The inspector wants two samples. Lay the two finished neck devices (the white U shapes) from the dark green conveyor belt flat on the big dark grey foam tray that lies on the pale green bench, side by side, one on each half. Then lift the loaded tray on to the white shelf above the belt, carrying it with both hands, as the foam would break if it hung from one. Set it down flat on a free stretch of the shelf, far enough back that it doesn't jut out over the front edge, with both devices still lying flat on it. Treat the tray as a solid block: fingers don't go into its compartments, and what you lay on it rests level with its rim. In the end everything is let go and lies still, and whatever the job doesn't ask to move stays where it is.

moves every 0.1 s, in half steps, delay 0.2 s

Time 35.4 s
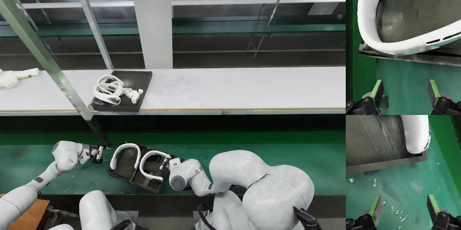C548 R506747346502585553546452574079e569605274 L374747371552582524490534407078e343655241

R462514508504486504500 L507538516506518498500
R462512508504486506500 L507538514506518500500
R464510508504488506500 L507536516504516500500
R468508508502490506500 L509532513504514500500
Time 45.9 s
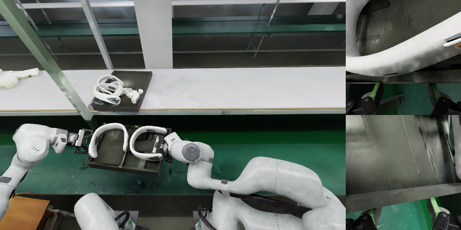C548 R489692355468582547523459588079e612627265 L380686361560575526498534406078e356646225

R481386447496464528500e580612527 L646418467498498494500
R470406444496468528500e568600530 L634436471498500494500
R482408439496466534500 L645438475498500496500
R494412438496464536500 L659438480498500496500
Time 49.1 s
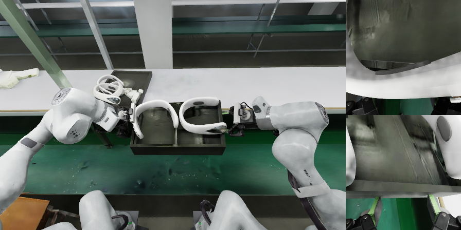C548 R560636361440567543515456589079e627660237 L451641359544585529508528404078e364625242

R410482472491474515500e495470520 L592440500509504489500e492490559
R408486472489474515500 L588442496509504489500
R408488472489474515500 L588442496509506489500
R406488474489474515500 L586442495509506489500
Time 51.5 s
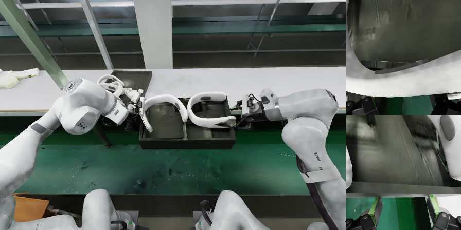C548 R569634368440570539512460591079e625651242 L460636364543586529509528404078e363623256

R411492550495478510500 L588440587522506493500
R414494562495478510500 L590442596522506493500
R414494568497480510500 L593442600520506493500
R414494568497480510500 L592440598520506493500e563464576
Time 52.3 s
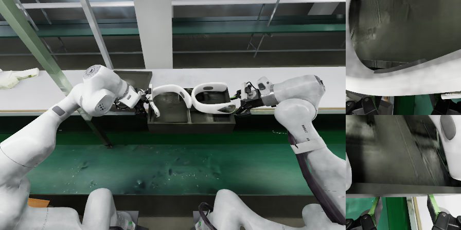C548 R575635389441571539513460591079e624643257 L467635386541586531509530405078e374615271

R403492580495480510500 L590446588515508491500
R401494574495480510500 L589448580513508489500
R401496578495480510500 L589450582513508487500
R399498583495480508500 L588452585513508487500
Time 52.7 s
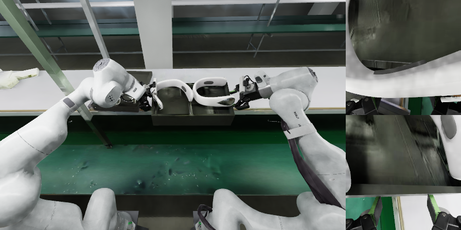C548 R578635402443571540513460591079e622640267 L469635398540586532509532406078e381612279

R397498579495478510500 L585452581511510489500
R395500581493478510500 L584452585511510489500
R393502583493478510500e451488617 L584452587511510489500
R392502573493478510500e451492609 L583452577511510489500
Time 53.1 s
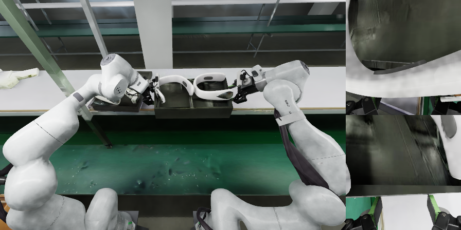C548 R580636415444572541513459590079e618637279 L471637411540586532509532406078e390610287

R390504573493476510500 L583456575509510487500
R386504571491476513500 L583460575507510486500
R381506556489476515500 L582462559505512484500
R377510558489474517500 L580470563503512482500
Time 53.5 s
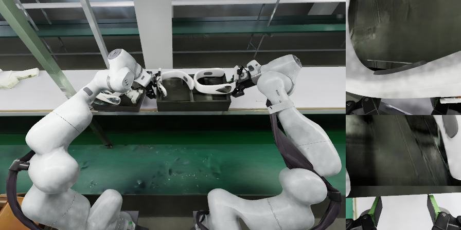C548 R582636429447573542513458590079e613636291 L473637425539586534509533406078e400611296

R376512562491474517500 L581480573501514480500
R375512550491476517500 L580488565501514480500
R373518554491476517500 L579502573499514478500
R371522556491476517500 L579514577499512478500
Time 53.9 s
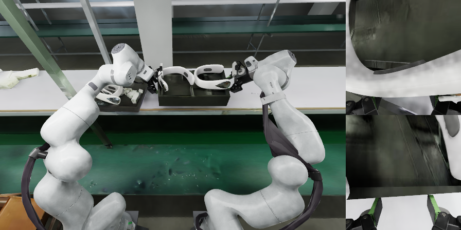C548 R583637439447574542513458590079e607636303 L474634434538586535509534406078e405615305

R370520540491474519500 L578510559499512480500
R368526538493474518500 L578514553499510482500
R366534535493474520500 L575518547501510482500
R365534525491472521500 L574510535501510484500
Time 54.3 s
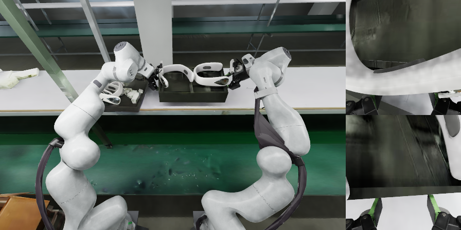C548 R583638448448575542513458590079e600638312 L475637444540585534508533406078e407622316

R363544517491472521500e473530546 L574518525503510484500
R362540509491472523500 L571510516503508486500
R362536503491472523500 L571504512503508486500
R362540503491472523500 L573508511505508488500
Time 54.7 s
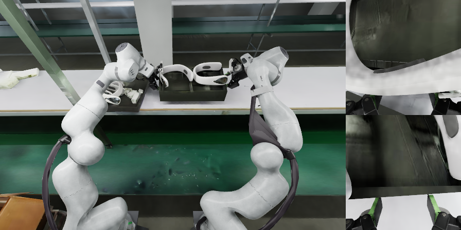C548 R584639451449575543514458590079e597640316 L475640448542585533509532406078e408626320

R362538503493472522500 L573506511505508488500
R362536503493472522500 L571506512505508488500
R360532503493472522500 L571504512505508488500
R360530501493472520500 L571502512505508488500
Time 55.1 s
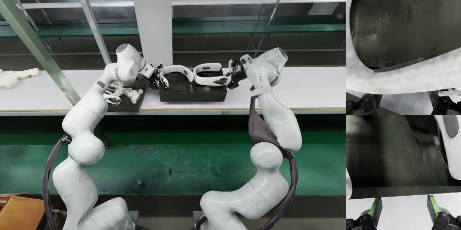C548 R584641452449575542513459590079e597640317 L475641448542585532508531405078e408626321

R360528501493472520500 L569500510505508488500
R360528501493474520500 L569500510505508488500
R360528501493474520500 L569500510505508488500
R360528501493474520500 L569500510505508488500
R360528501493474520500 L569500510505508488500
R360528501493474520500 L569500510505508488500
R360528501493474520500 L569500510505508488500
R360528501493474520500 L569500510505508488500
R360528501493474520500 L569500510505508488500
R500500500500500500500 L500500500500500500500
hold
R494504496
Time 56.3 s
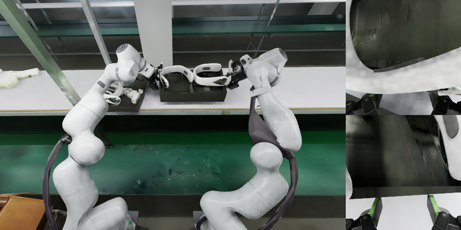C548 R584641452449575542513458590079e597640317 L475641448542585532508531405078e408626321

R472522494494492500500 L492504506
R460542497490490503500 L487512509
R460554499490488505500 L485512511
R462558498490488505500 L485512511
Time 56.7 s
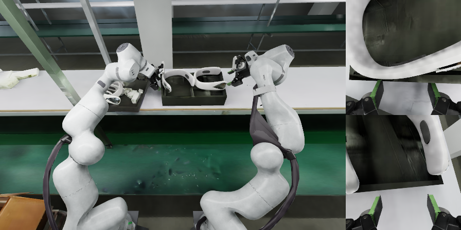C548 R589634452452574548517454587079e596639316 L477640447543585531507531405078e408626321

R464554498490488505500 L485512511
R472540500492490505500 L485512511
R478530497494492504500 L489510509
R476524500496492504500 L492506506
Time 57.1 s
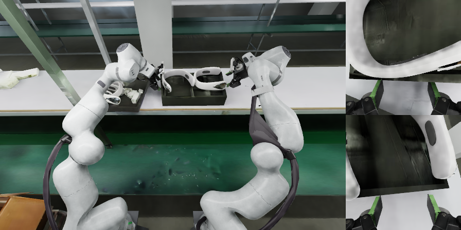C548 R587638452451575545516456589079e597639316 L476640448543585532508531405078e408626321

R474518500496492504500 L496502502
R476514500498492504500
R476510498498492504500
R478508497498492504500
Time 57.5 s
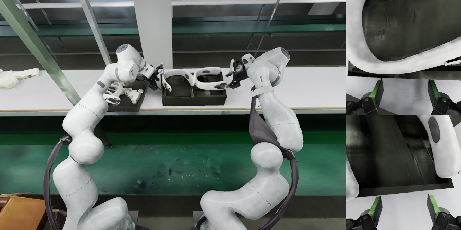C548 R587640452451575544515458589079e597640316 L475642448542585531508531405078e408627322

R478508497498494504500
R480506497498494504500
R480506497498494502500
R488504493498494502500 L490496497
R497502486498494504500 L481492491
R514494473498492504500 L467480478
R532486460500492504500 L458470465502500502500
R551460447502488506500 L452454443504500506500
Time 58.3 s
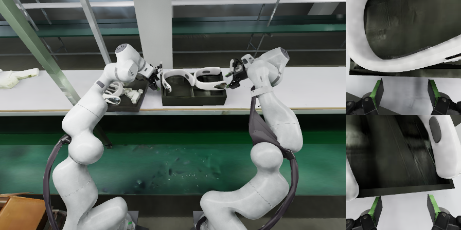C548 R587640452451575543515458590079e597640316 L474640448543585532509531405078e407626321

R564436440505484510500 L455442425506498508500
R561426444507484510500 L465446424507500510500
R549424457509484511500 L472460432505500510500
R525444478509490509500 L485486453503500508500
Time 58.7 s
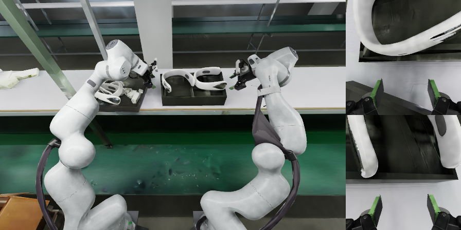C548 R594638445448576540512460591079e597640316 L467632443543583535510534406078e402622315

R510464493506492506500 L494502472e511470455
R504480498502494504500 L499512486e512480471
R502486498502494502500 L500510494
R506490498 L498508496
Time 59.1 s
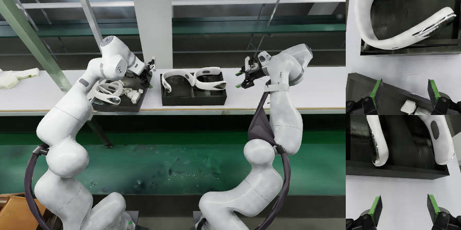C548 R598631441444572541511458590079e591640321 L465627436539584537511535407078e401617307

R506494498 L496504496
R506496498 L498500496
R502496498 L500498494
L502498494
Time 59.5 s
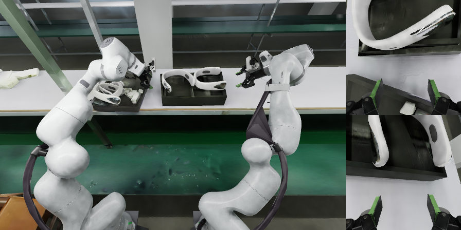C548 R598630441442571541510456589079e590641322 L465628437540584536510535407078e402616306

L504498496
hold
hold
hold
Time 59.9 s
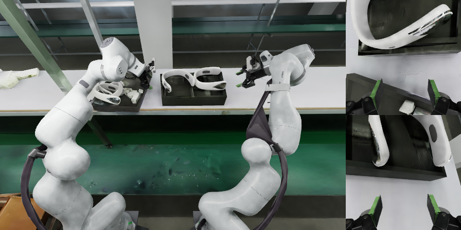C548 R598629441443571541510456589079e589641322 L465628436539585537509536407078e403615305

hold
hold
hold
hold
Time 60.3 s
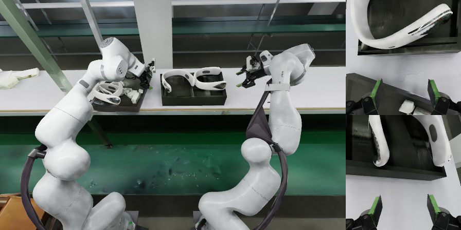C548 R599629441443571542510456589079e589640322 L464628436539585537510536407078e403615304

hold
hold
hold
hold
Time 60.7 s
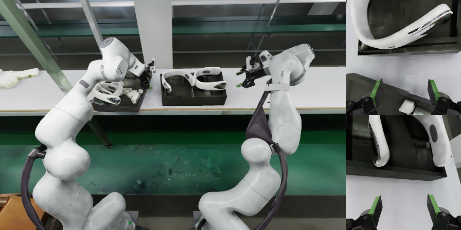C548 R598630441443571541510456589079e589640322 L464628436539585537510536407078e403615304

hold
hold
hold
hold
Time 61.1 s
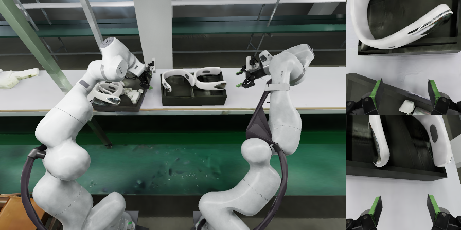C548 R598630441443571541509456589079e589640322 L464628436539585537509536407078e403615304

done
